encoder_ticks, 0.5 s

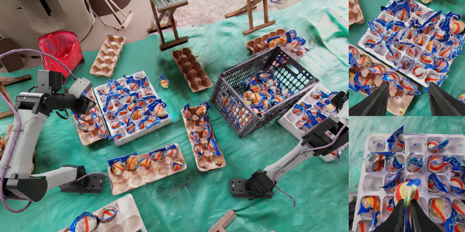R joints -50 130 124 -46 -2 -2, 385 -846 189, 43 -45 -78, -73 -69 0, 8. L joints -2 69 79 -66 16 23, 284 341 292, 52 -30 -80, -50 -87 0, 46. Camera -132 -14 966, 47 -1 -88, 3 -100 2
1480,3522,3459,1527,2025,2021,8,2021,2830,2947,1292,2233,2305,46

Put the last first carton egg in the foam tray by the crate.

1471,3565,3505,1549,2033,2037,3,2021,2830,2947,1292,2233,2305,47
